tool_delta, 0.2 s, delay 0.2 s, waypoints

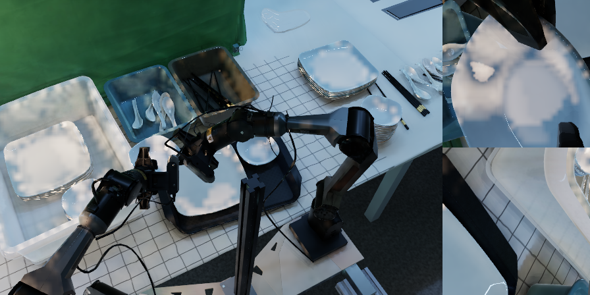R -113 917 661, -72 69 5, -66 -71 22, 3. L -169 905 605, 14 76 64, 0 64 -76, 30. Camera 1142, 0 79 61, 100 0 0

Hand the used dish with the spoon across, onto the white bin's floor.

R500501500500500499497 L499502504501500499470
